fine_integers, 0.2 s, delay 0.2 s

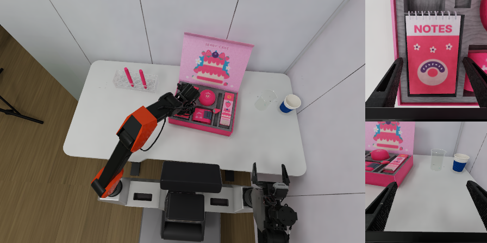R 117 -332 149, 100 0 4, 0 -100 8, 100. L 393 27 72, 52 -7 -85, -13 -99 0, 87. Camera -35 13 907, 39 1 -92, 7 -100 2
11667,-33198,14911,21337,889,22298,10044,39267,2703,7174,29829,-2026,8503,8655

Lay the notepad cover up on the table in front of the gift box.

11667,-33198,14911,21337,889,22298,10043,39586,2674,6840,29801,-2027,8520,8724
